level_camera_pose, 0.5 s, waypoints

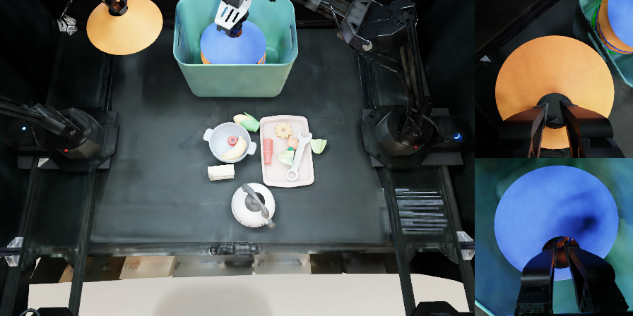R -5 645 569, -10 99 5, 44 0 90, 7. L -279 540 546, 6 99 9, 82 0 -57, 12. Camera 814, 1 95 31, 100 -1 0
R499661392490599505544500590007 L430635387506599509582500443012

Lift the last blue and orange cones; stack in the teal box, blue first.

R499663391489599506544500590000 L430635387506599509582500443045
